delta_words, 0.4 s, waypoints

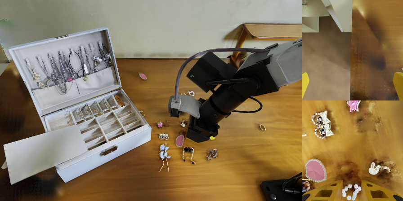R 127 440 314, -33 94 9, 25 0 97, 19. L -494 149 346, -3 89 46, 100 -1 9, 94. Camera 453, 3 71 70, 100 -4 0

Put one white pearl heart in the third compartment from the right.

R left 6 up 23 tipnear 1 ccw 2 tipleft 1 close 19 L tipaway 0
